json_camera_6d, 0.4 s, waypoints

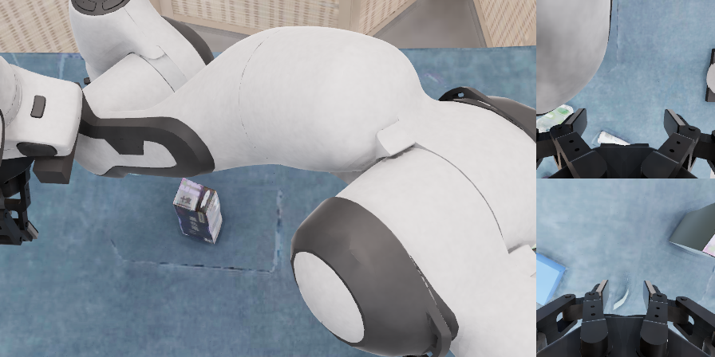R -174 -50 1042, -1 44 90, 10 89 -44, 40. L -250 16 776, 0 43 90, -5 90 -43, 85. Camera 1013, 0 -42 -91
{"right": {"position": [-0.174, -0.050, 1.042], "rotation": [0.995, -0.083, 0.051, 0.097, 0.895, -0.436], "gripper": 0.040}, "left": {"position": [-0.250, 0.016, 0.776], "rotation": [0.998, 0.048, -0.027, -0.055, 0.903, -0.426], "gripper": 0.085}}

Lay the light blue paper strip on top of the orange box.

{"right": {"position": [-0.189, -0.038, 1.070], "rotation": [0.995, -0.095, 0.037, 0.102, 0.901, -0.421], "gripper": 0.040}, "left": {"position": [-0.250, 0.016, 0.776], "rotation": [0.998, 0.048, -0.027, -0.055, 0.903, -0.426], "gripper": 0.085}}
